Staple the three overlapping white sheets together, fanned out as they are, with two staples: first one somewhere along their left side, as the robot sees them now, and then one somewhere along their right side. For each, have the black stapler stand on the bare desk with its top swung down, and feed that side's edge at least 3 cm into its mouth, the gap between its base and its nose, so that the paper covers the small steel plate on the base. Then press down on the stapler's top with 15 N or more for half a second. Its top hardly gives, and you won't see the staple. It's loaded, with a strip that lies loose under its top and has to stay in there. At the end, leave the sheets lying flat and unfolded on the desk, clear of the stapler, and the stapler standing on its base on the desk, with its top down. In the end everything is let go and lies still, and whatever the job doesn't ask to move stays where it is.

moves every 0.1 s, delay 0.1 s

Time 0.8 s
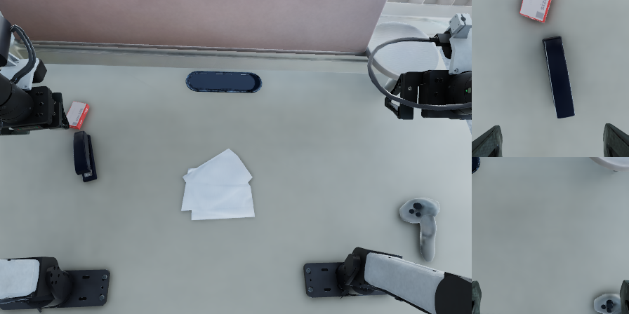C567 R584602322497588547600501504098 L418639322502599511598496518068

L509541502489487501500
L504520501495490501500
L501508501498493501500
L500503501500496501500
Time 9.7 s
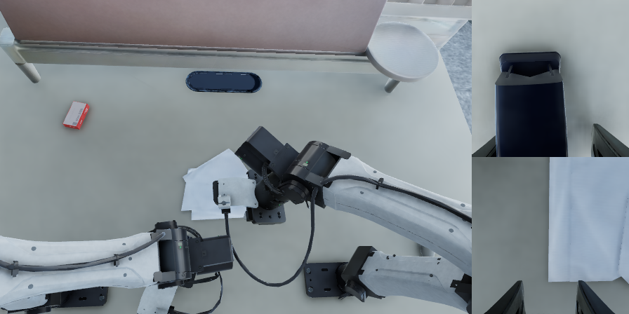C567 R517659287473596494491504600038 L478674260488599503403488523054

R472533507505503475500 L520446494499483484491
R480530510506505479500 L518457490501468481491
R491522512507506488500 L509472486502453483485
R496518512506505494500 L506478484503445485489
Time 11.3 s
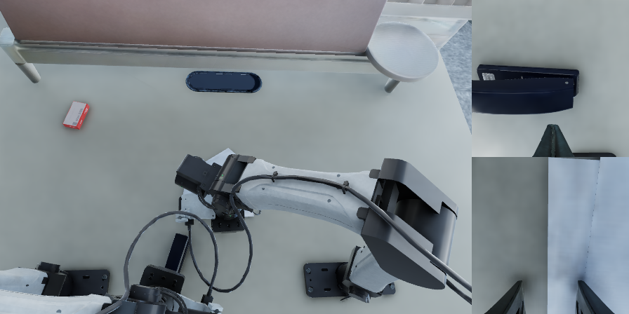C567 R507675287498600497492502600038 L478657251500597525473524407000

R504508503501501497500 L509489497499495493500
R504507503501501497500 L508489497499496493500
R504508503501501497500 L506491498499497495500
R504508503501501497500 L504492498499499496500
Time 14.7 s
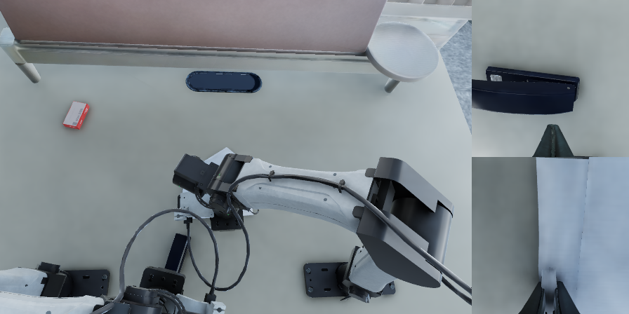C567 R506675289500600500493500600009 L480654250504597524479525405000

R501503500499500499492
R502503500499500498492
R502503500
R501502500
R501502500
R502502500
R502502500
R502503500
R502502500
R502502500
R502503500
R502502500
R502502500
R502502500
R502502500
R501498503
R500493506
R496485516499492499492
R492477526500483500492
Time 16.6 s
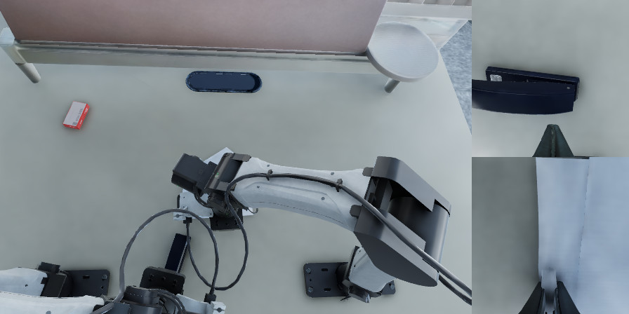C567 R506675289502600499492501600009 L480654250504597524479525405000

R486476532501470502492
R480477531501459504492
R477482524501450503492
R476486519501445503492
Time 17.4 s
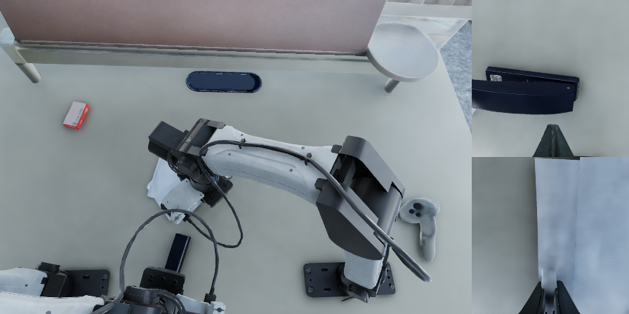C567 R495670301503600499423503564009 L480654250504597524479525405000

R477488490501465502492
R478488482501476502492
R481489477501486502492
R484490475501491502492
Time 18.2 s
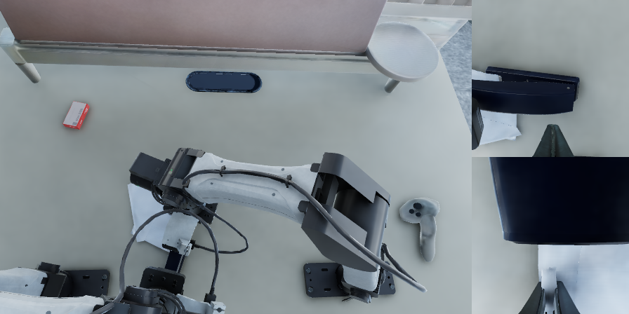C567 R490674289501600500404501527009 L480654250504597524479525405000

R531490486506500521492
R531493485507500524492
R533494484507500526492
R534494485507499527492
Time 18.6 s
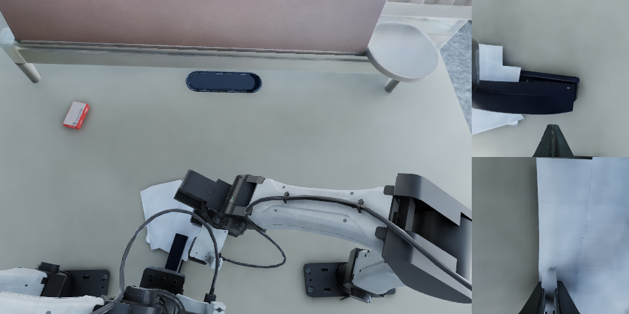C567 R498674285474596510407472526009 L480654250504597524479525405000

R529495488505499522492
R522495490503499516492
R511495494501499509492
R506495497500499504492
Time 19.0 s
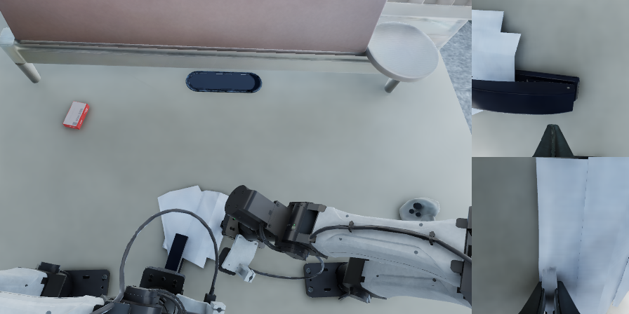C567 R507674282452586516417449523009 L480654250504597524479525405000

R502495499
R501495500
R501495500
R501495500
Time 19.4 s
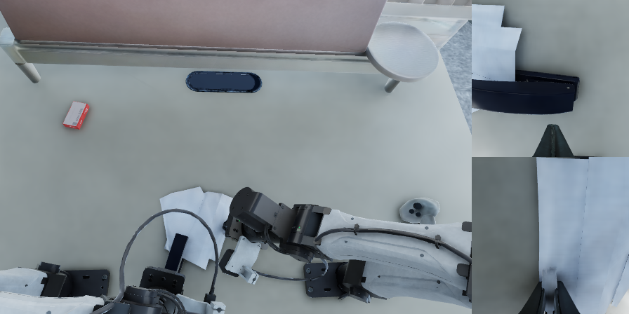C567 R508674281451586515417449523009 L480654250504597524479525405000

R501495500
R500495500
R500496500
R500498500
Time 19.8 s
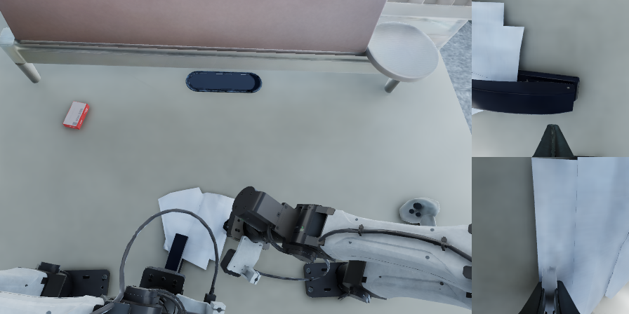C567 R508673281450585515418447523009 L480654250504597524479525405000

hold
hold
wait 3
L501502508499504501500
L503504516498508502500
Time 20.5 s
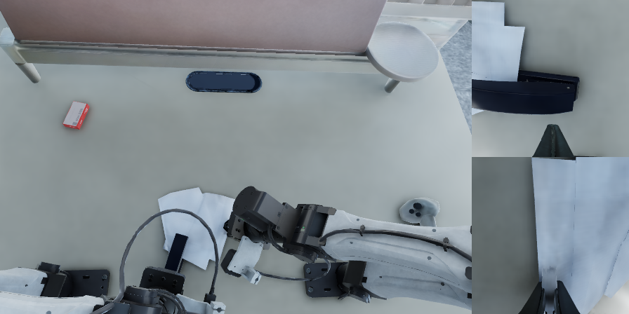C567 R508673281449585515418447523009 L480654250504597524478525406000

L505508535496518504500
L509511549495527506500
L507513546495529507500
L506515534496530507500
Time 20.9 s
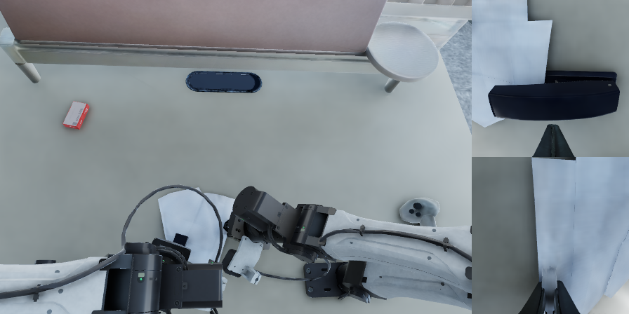C567 R508673281449585515418447523009 L481656263504598521468521408000

L503518516496523506500
L500520506497515506500
L498516499497508505500
L498513499497504504500
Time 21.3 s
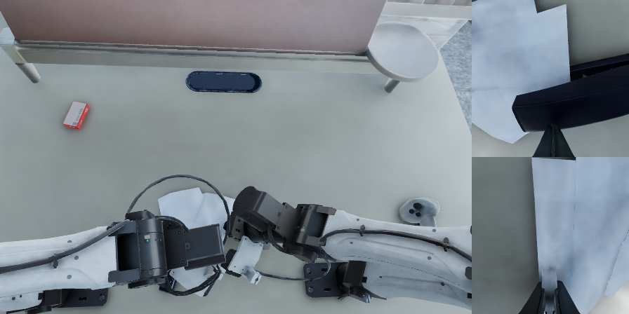C567 R508673281449585515418447523009 L481660269503598518449517416000

L497511499497502504500
L497511499497501504500
L489516495495500508500
L481523491493499511500
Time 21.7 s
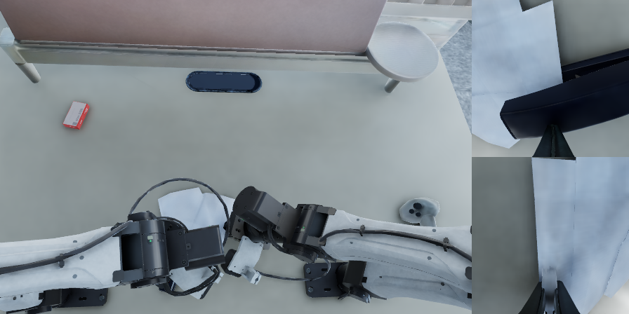C567 R508673281449585515418447523009 L480662268502599516446515417000

L473529487490499516500
L465536484488499519500
L464537483488499520500
L463536482487498520500
L464536482488498520500
L464535482488499520500
L464535482488499520500
L464535482488499519500
L464535482488499519500
L464535482488499520500
L478524489492499512500
L493512496496499505500
L501503500498499501500
L507497503500499498500
L505486495501494497500
L501475486502488495500
L501474474505473489500
L504476466508459482500
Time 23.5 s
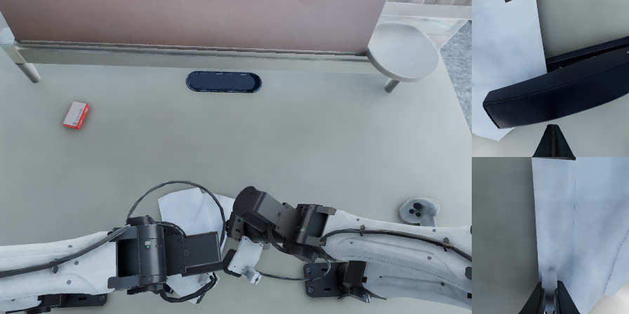C567 R508673281449585515418447523009 L477659264499599516449513415000

L503484471508457483500
L501490481507459486500
L503493494505470489500
L505494500503480492500
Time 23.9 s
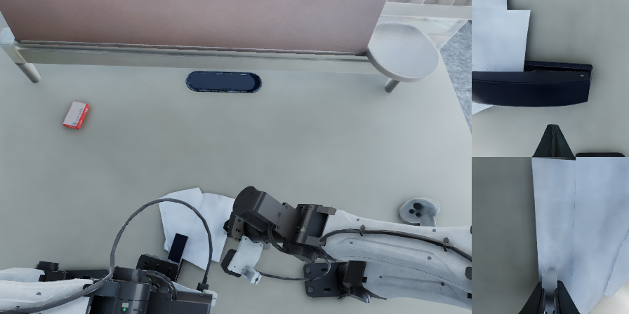C567 R508673281449585515418447523009 L477655254504597524479524405000

L506494503502488494500
L506495502502493496500
L506495501502496497500
L505495501502497497500
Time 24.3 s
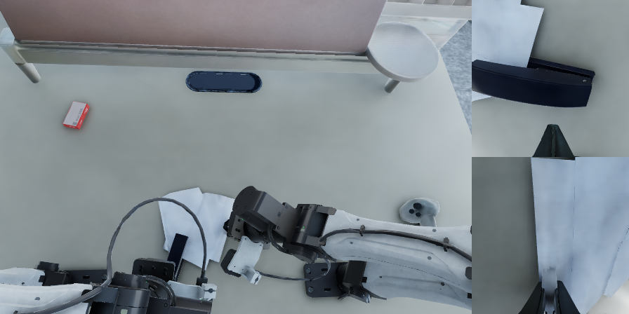C567 R508673281449585515418447523009 L477655254505597526491526404000

L506495501501498497500
L505496500
L504497500
L502498500
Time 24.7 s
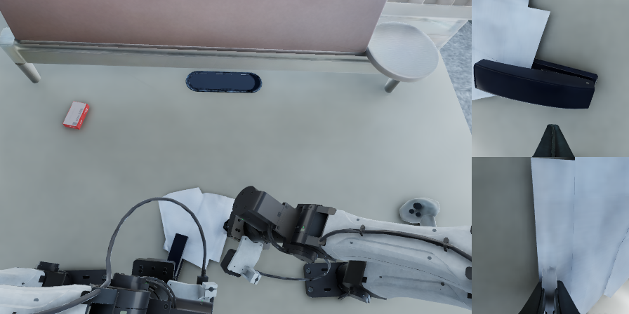C567 R508673281449585515418447523009 L477654255506596527494527404000

hold
hold
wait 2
R501498507498505497492
R502496514496510494492
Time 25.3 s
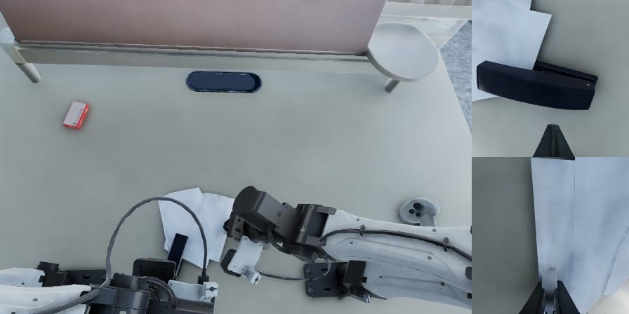C567 R508673281450585515418448523009 L478654255506596527494528404000

R504493529493523488492
R507494539490533482492
R504495538488543484492
R500496533489548489492
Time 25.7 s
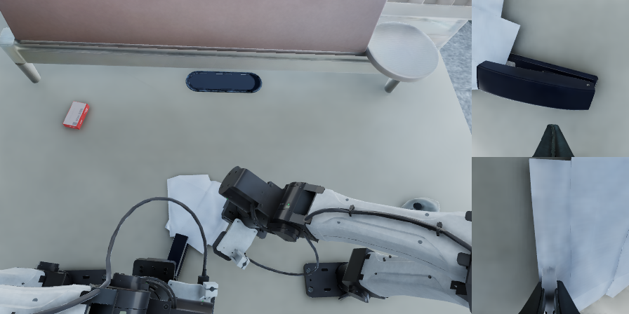C567 R509669289468593516417464544009 L478654255506596527494528404000

R498500522489553494492
R496503515489556497492
R495504510489558498492
R494505508489558499492
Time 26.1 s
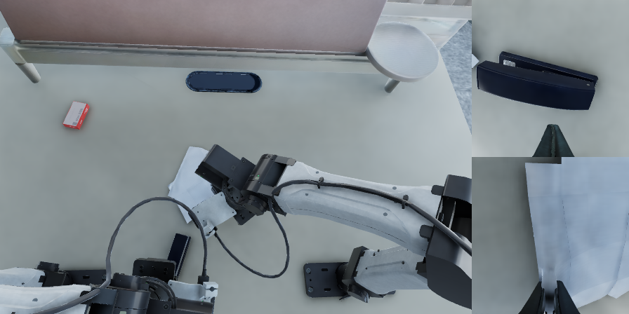C567 R507667296484597516446478581009 L478654255506596527494528404000

R493505507489559499492
R492506506489559499492
R492506505489559498492
R492506504488559498492
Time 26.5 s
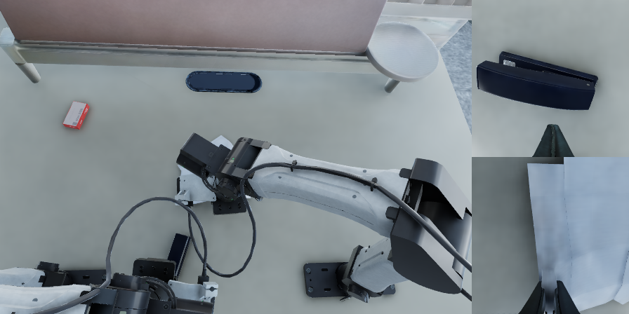C567 R505666298494599511497489599009 L478654255506596527494528404000

R491507503489559499492
R489507502490559500492
R489508499492560501492
R489508498494560501492
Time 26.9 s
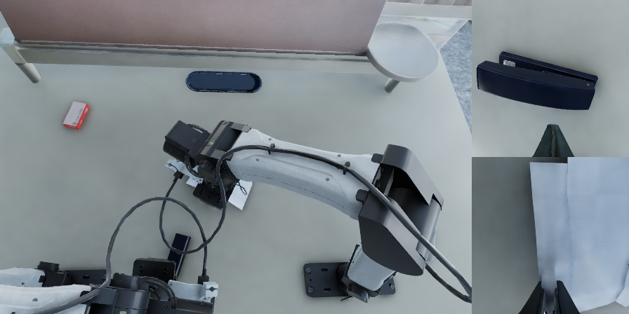C567 R502665300499600504550497587009 L478654255506596527494528404000

R490509496496561500492
R490509495496561499492
R489510493497560498492
R489510493497560498492
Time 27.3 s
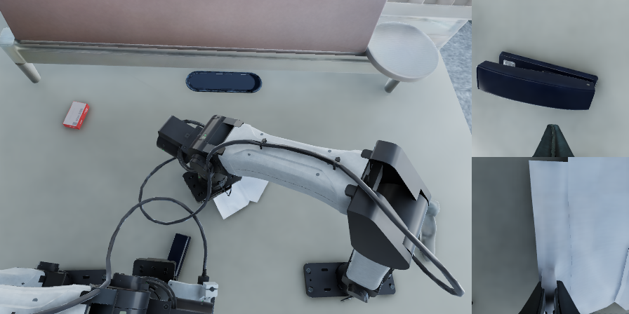C567 R498665300498600502589501545009 L478654255506596527494528404000

R485510486497558498492
R483510480497557498492
R484511471497543498492
R486511466498529498492
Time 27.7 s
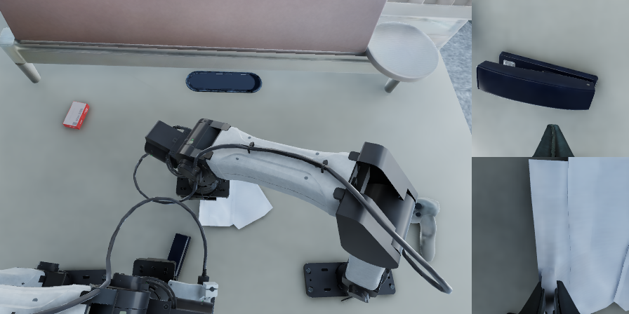C567 R494665297498600501600502492009 L478654255506596527494528404000

R484512470498517497492
R481513476498510497492
R474514487497507496492
R469515492497504496492
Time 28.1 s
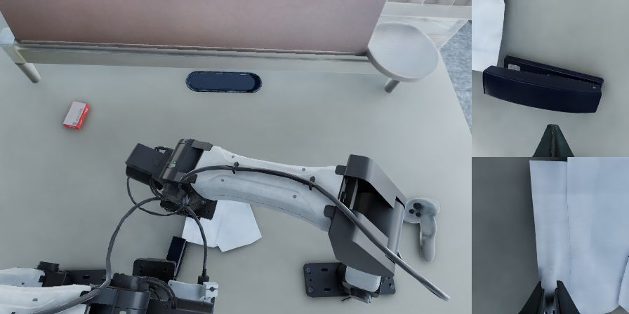C567 R487665289498600501597502476009 L478654255506596527494528404000

R464517495495503495492
R462519495494502494492
R460520494492501494492
R460522494491500494492
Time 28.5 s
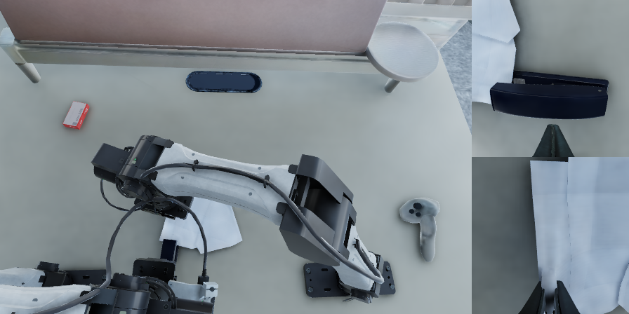C567 R475666289502600497596497473009 L478654255506596527494528404000

R468520494492500495492
R475520494494500497492
R487516492496500497492
R493514492498500498492
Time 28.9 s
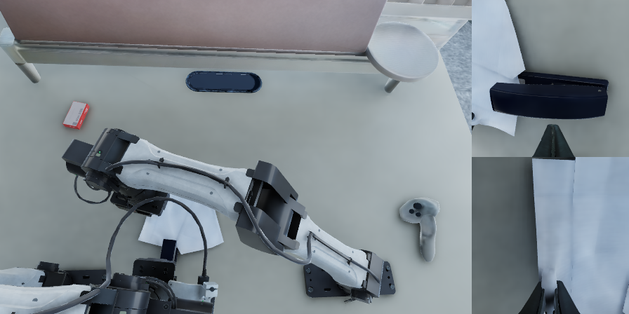C567 R465669289506599490596491474009 L478654255506596527494528404000

R498514491498500497492
R500514492498500497492
R500514492499500496492
R501515492499500496492
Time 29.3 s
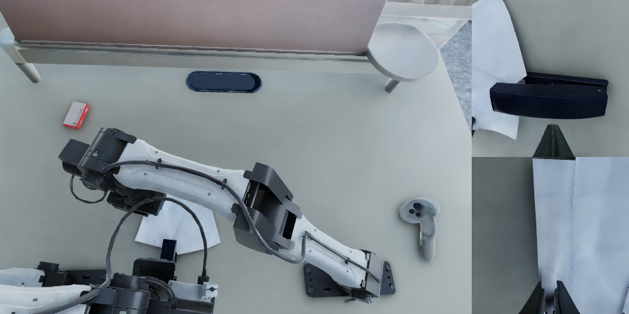C567 R464669289505599490596492474009 L478654255506596527494528404000

R501514494499500497492
R501509496
R502506499
R503505499
